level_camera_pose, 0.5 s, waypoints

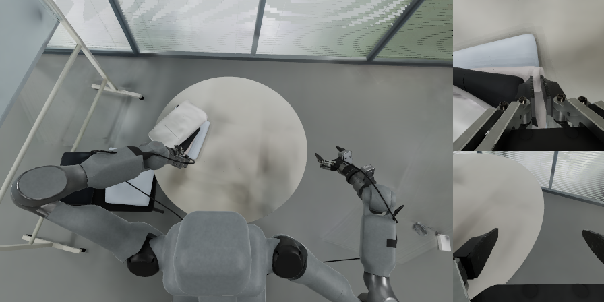R 450 1022 342, -28 58 77, 94 0 35, 100. L -195 1131 351, 15 94 32, -40 35 -85, 10. Camera 1186, 1 95 31, 100 -1 0
R613755335472558577594500535100 L451783338515594532460535415010

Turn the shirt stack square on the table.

L451781337515593532460536415025
